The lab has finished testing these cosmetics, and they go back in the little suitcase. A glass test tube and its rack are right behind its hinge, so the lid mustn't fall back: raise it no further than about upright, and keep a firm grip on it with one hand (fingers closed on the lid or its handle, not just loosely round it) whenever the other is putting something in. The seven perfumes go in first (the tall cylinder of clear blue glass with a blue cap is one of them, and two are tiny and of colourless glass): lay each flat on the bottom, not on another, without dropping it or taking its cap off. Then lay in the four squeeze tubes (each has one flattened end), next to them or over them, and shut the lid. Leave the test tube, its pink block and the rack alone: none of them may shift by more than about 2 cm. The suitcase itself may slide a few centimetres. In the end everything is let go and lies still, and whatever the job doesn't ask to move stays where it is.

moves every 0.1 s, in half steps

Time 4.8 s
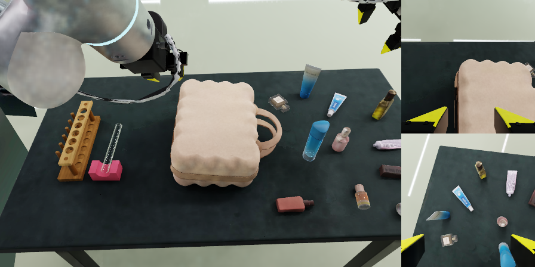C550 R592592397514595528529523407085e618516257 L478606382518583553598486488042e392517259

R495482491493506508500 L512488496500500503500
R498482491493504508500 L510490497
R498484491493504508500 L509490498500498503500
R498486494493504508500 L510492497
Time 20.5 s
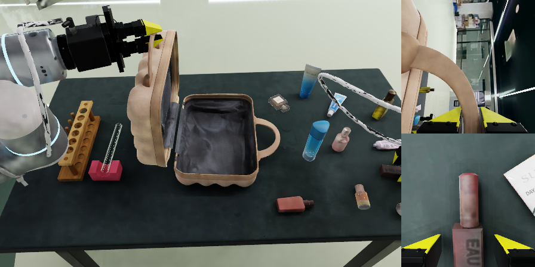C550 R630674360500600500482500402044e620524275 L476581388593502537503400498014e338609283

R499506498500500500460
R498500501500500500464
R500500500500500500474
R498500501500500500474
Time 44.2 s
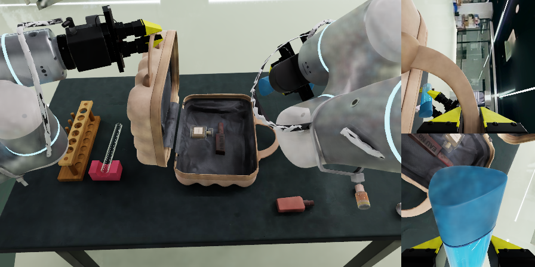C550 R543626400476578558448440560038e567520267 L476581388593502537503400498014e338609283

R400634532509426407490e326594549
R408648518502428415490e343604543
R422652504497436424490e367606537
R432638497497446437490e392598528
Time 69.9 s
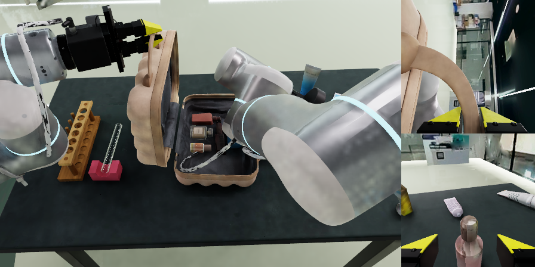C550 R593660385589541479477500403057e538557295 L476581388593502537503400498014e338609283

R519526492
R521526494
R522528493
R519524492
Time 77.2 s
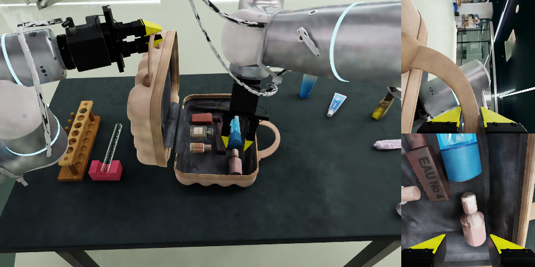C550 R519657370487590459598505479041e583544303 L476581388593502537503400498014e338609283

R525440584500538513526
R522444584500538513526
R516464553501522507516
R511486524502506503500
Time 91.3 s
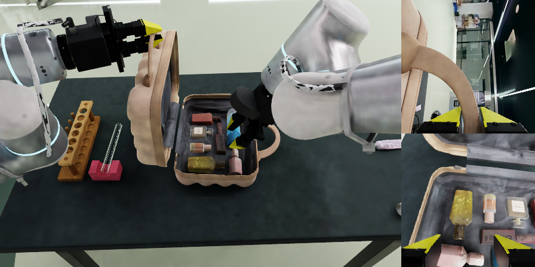C550 R516647370448585501494495600051e608528284 L476581388593502537503400498014e338609283

R503498498
R503502498
R502502499
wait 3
R513502507e506502501
R550506529499498498500e519508505
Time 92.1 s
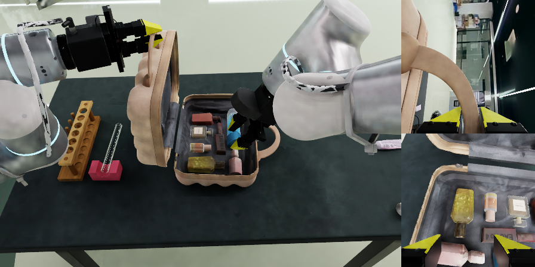C550 R517647369448585501493495600051e608528284 L476581388593502537503400498014e338609283

R605512563e540516509
R663516593500502500500e563524512
R718526605499504498500e579530510
R760534597499506498500e591536506
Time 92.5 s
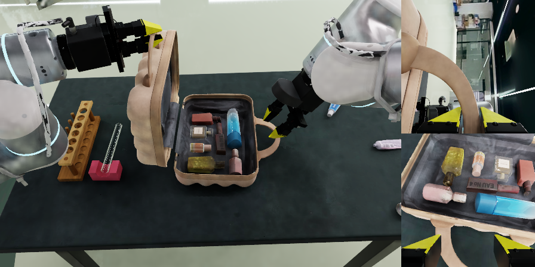C550 R542651381450587497486496599051e618531286 L476581388593502537503400498014e338609283

R792542580497506500500e596538499
R692528546497510500500e563526497
R700528530497510500500e562526492
R724536501e569528487
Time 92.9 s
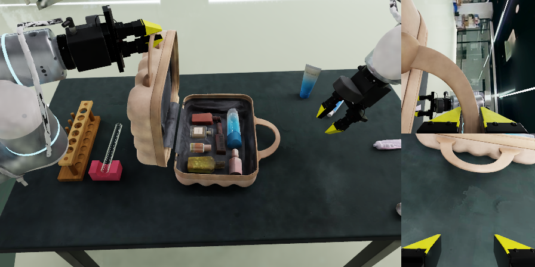C550 R588658390451587494483497598051e632537285 L476581388593502537503400498014e338609283

R774540495496506501500e579532482
R761540477496510501500e572530479
R699530472497508500500e554522481
R620516478e533514487
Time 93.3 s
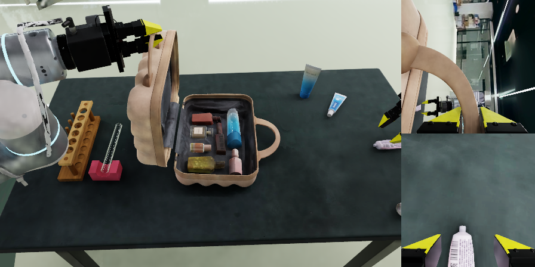C550 R631665385451587492485500599051e644542282 L476581388593502537503400498014e338609283

R554506491e515508496
R514500499
hold
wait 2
R494510502
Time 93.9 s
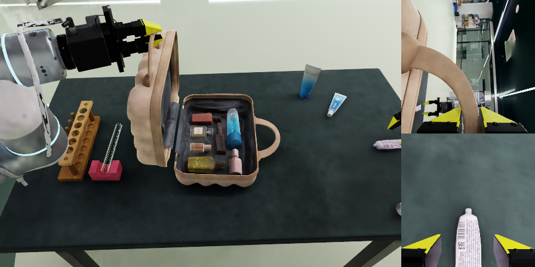C550 R635665385451587493486500599051e645542281 L476581388593502537503400498014e338609283

R487520500
R482528496
R479532493
R482528493
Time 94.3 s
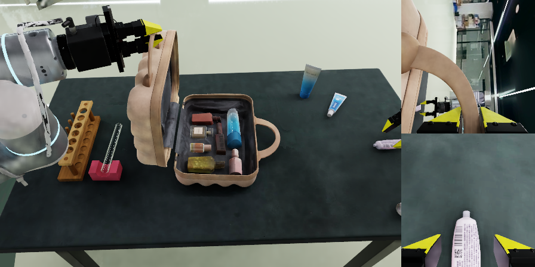C550 R633669385451587494486499599051e644543283 L476581388593502537503400498014e338609283

R482528493
R484528495
R485526494
R492516496498500501460
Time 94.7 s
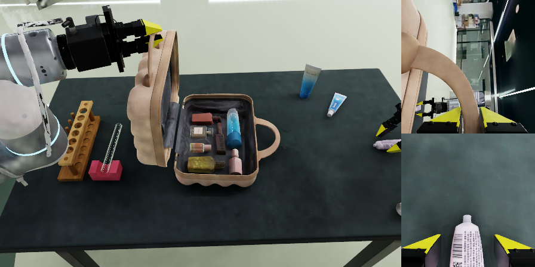C550 R630673384451587493486500599044e643544285 L476581388593502537503400498014e338609283

R496508498498500501460
R500502500500500500463
R500502500500500500471
R498502501500500500472
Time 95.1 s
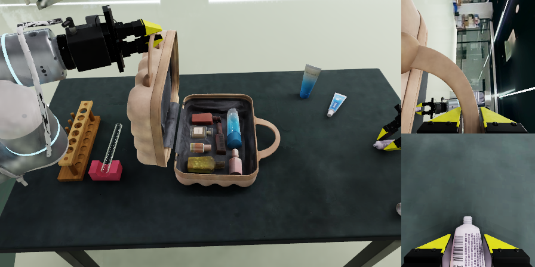C550 R630674384451587493486500599029e643544285 L476581388593502537503400498014e338609283

R498502501500500500472
R500474500
R500446500
R470418500
R442406500
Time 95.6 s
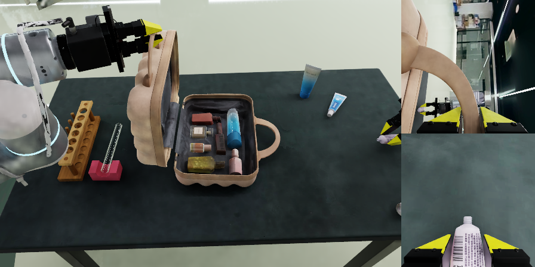C550 R629667383451587492487501599029e644542281 L476581388593502537503400498014e338609283

R414410493
R406416489
R402422488
R399424487
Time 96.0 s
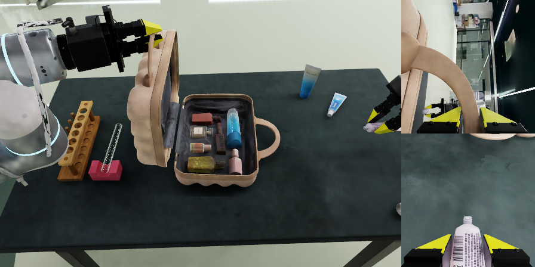C550 R613651382451587493488501599029e644536273 L476581388593502537503400498014e338609283

R397426488
R396426487
R435452492
R472478496
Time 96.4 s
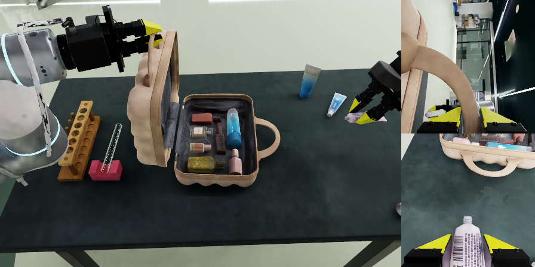C550 R595639380451587493486500599029e643532269 L476581388593502537503400498014e338609283

R499496498
hold
hold
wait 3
R475500507e489498509
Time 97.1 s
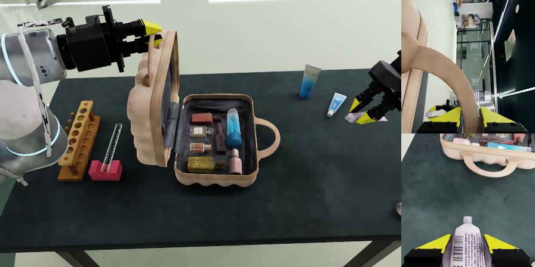C550 R595639380451587493486500599029e641532269 L476581388593502537503400498014e338609283

R409500523503504498490e455490530
R316504534505506496490e409480555
R228516518504504495490e362476574
R301520498502496496490e396484552
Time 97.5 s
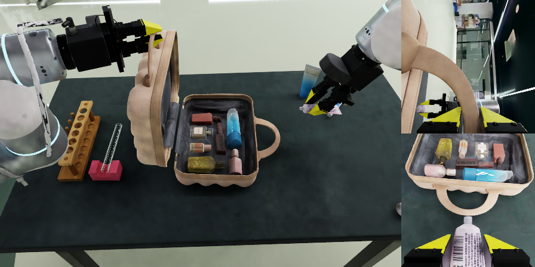C550 R563639386451587500494497600029e627529278 L476581388593502537503400498014e338609283

R278538472502494496490e377490550
R237552464500510500490e346496556
R294550450e378500542
R291566416495492496490e370506532
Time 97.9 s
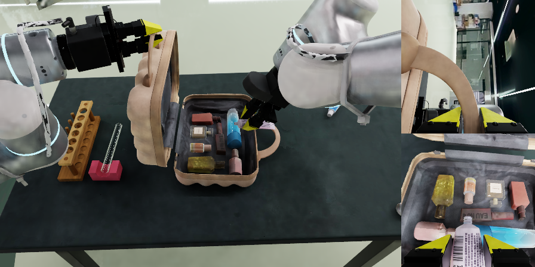C550 R522646381451587503500497600029e603529286 L476581388593502537503400498014e338609283

R298572422496510501490e364514530
R298584396494502499490e359518523
R362568404493496498490e400516512
R443538453e454508506
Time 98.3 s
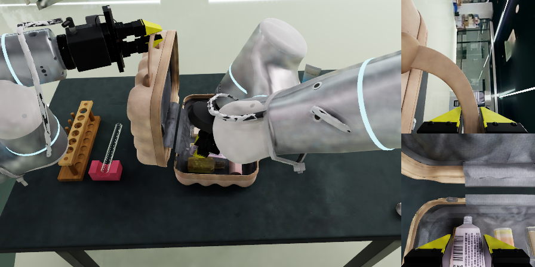C550 R493657366450587502504500600029e584531289 L476581388593502537503400498014e338609283

R486512488
hold
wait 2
R500512503
R500524503
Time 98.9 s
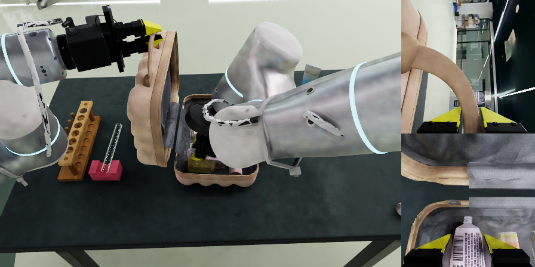C550 R492659366450587502504500600029e582531290 L476581388593502537503400498014e338609283

R500534500
R500528497
R500526497
R499526498
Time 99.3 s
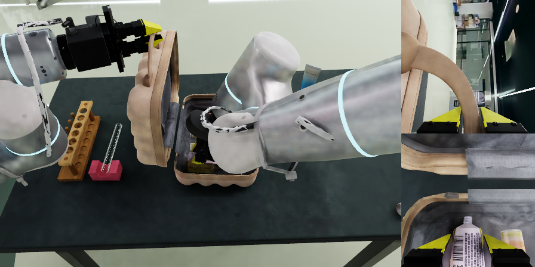C550 R492663366450587502504500600029e581533292 L476581388593502537503400498014e338609283

R500522497500498500514
R500512497500498500506
R500504500
hold
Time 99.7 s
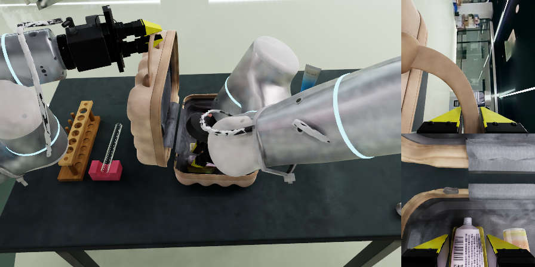C550 R492665366450587502504500600035e580534293 L476581388593502537503400498014e338609283

hold
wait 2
R500472500
R500444500
R517420515509490493500
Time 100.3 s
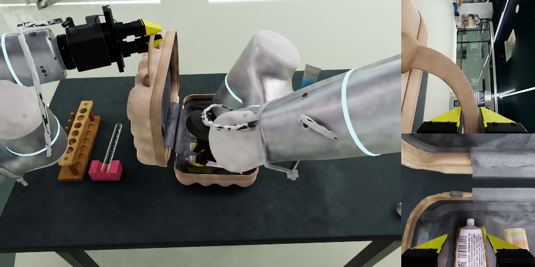C550 R493660365452588501502500600035e582532291 L476581388593502537503400498014e338609283

R535412526519478485500
R553418535522476483500
R564426537522476483500
R569436537521476481512
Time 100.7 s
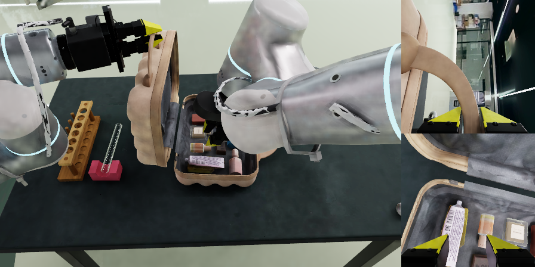C550 R503647372463593506482487597037e587526283 L476581388593502537503400498014e338609283

R572440538521478481512
R544460524514488489508
R519482508
R504498499
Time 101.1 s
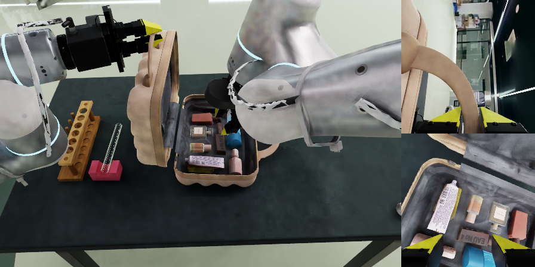C550 R510641376468594510473481594047e590523279 L476581388593502537503400498014e338609283

hold
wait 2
R508502507e501502502
R527510525503496498500e501504507
R556522550507490492500e498510517
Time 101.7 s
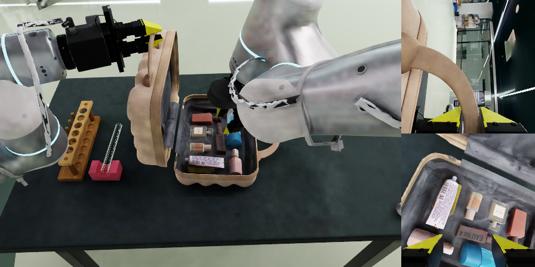C550 R511641377469594511471480593047e590523279 L476581388593502537503400498014e338609283

R588534578510488487500e496516528
R618544596512486483500e497522535
R642552602512484480500e496526541
R668558605512482476500e496530544
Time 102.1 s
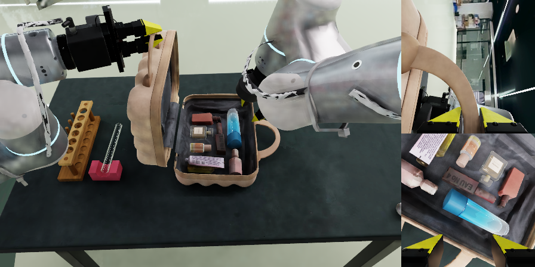C550 R534648396479596516452475584047e589527286 L476581388593502537503400498014e338609283

R684560603511478471500e496534546
R694558597510476470500e497536548
R700554585507478467500e500538546
R696550571504478466500e502538544
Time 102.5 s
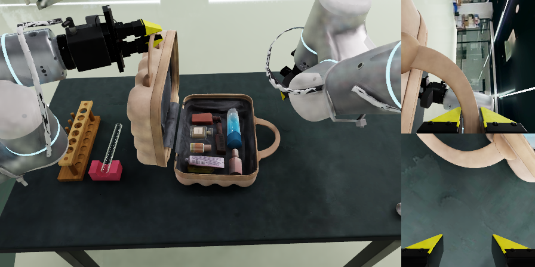C550 R569658413496598520430483569047e589533294 L476581388593502537503400498014e338609283

R685544556503478468500e502536542
R668536544501482472500e503534536
R642528529499484476500e503528530
R607520521498490481500e503522523
